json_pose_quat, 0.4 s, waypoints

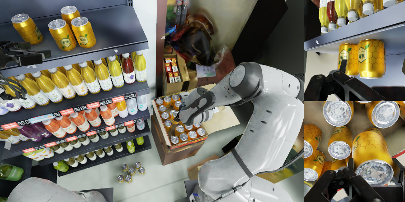R 497 -223 -594, 12 25 -96, -87 50 2, 63. L 435 318 63, 73 -48 -48, 54 84 -2, 89. Camera -21 -4 410, 55 -5 -84, -8 -100 0
{"right": {"position": [0.497, -0.223, -0.594], "rotation": [0.117, -0.495, 0.857, 0.079], "gripper": 0.063}, "left": {"position": [0.435, 0.318, 0.063], "rotation": [0.487, 0.236, 0.827, -0.151], "gripper": 0.089}}

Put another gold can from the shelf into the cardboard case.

{"right": {"position": [0.505, -0.237, -0.594], "rotation": [0.116, -0.473, 0.871, 0.064], "gripper": 0.023}, "left": {"position": [0.453, 0.319, 0.057], "rotation": [0.479, 0.252, 0.829, -0.145], "gripper": 0.088}}
